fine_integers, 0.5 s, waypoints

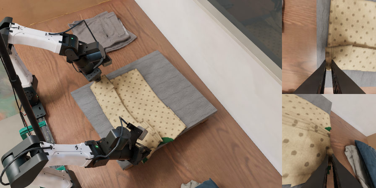R 322 -254 112, 82 -11 -56, 20 -87 46, 11. L 291 149 137, 35 2 -94, 12 -99 2, 12. Camera 26 -756 1221, 29 54 -79, 88 -47 0
32226,-25393,11228,24569,5720,12469,1078,29094,14896,13694,30831,1943,5582,1187

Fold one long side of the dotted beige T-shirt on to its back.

32867,-25139,10307,25310,5975,11266,0,29173,15492,11258,31378,2062,2406,0
